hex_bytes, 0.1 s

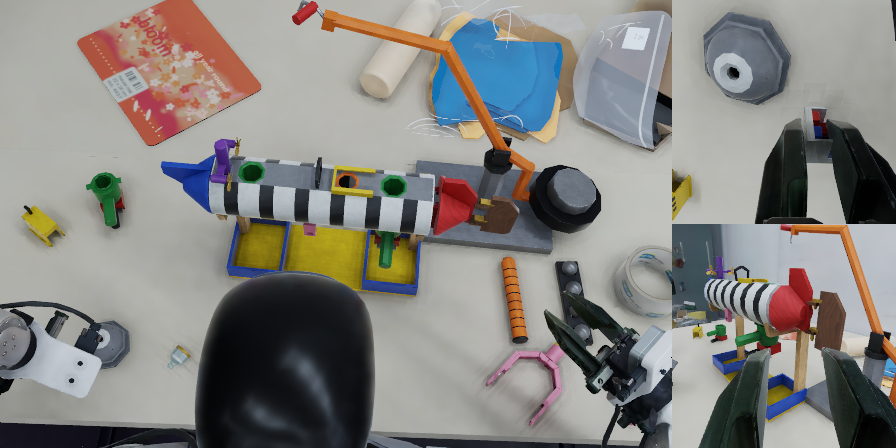R 236 703 301, -68 -21 70, 72 -1 70, 27. L -340 843 287, 4 98 17, -37 17 -91, 13. Camera 893, 0 87 50, 100 0 0

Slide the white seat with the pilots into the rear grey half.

800800800800800800A9C8267E87F98688A2771E90
